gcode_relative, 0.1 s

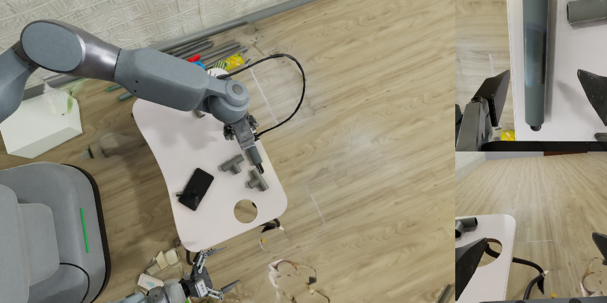R 535 -203 116, 95 15 -27, 15 -99 -1, 101. L 667 179 94, 15 -8 -99, -98 -17 -14, 65. Camera 568 -12 1019, 4 16 -99, 97 -24 0

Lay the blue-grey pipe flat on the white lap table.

T2 G91 G1 X0.0 Y-0.5 Z0.0 A0.0 B0.0 C0.0 S64.1
